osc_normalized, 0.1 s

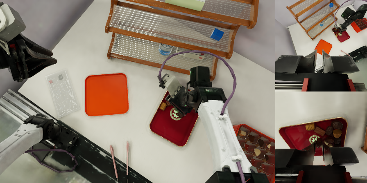R 365 -75 41, 0 34 -94, 99 -10 -4, 21. L 207 283 372, 80 -36 -48, -40 -92 1, 20. Camera 150 -1 762, 24 14 -96, 53 -85 1

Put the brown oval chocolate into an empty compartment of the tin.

[0.010, -0.115, 0.053, 0.002, -0.005, -0.146, 0.67, 0.000, 0.000, 0.000, 0.000, 0.000, 0.000, 0.54]
